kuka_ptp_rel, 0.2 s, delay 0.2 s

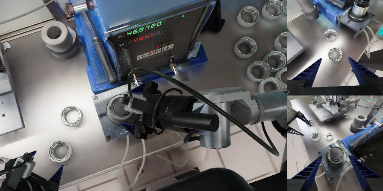R joints -41 -50 38 -142 -46 70 -65, 331 12 160, 42 65 -63, 84 -54 0, 93. L joints 26 46 31 -133 85 71 131, 275 289 96, 48 -50 -72, -73 -68 -1, 94. Camera 202 7 926, 19 -7 -98, -35 -94 0

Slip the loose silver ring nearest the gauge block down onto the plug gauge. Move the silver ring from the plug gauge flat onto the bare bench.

R: PTP_REL {A1 0.26, A2 -0.88, A3 -1.42, A4 -0.36, A5 -2.14, A6 -0.32, A7 -1.25}
R: GRIP(95.2)
L: PTP_REL {A1 0.21, A2 -0.03, A3 0.00, A4 0.02, A5 0.00, A6 0.02, A7 0.10}
L: GRIP(95.4)
